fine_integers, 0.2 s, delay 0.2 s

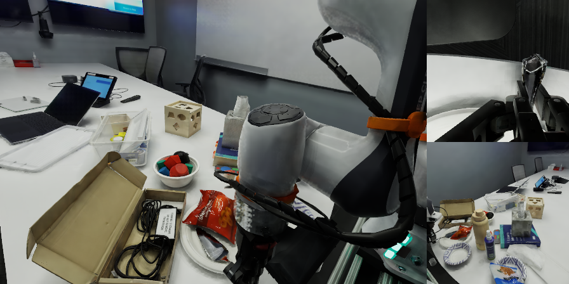R 181 305 26, -7 0 -100, 8 100 0, 14. Camera 81 547 444, 62 -65 -44, -69 -72 8
18126,30529,2554,-1172,-30675,-11,1389

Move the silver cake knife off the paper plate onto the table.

16812,31468,6559,-809,-30040,22,37
